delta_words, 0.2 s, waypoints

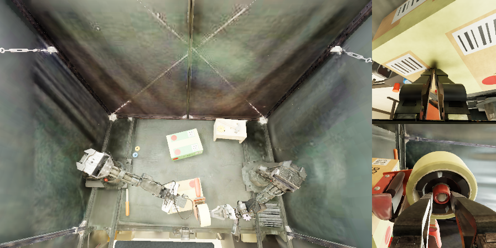R 128 945 -47, -98 -6 -16, 8 -99 -12, 23. L -34 1038 20, 48 86 -19, 37 0 93, 0. Camera 1137, 1 90 44, 100 -1 0

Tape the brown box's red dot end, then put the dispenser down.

R left 1 up 3 near 2 tipleft 1 close 23 L left 3 down 7 away 3 tipaway 1 tipleft 1
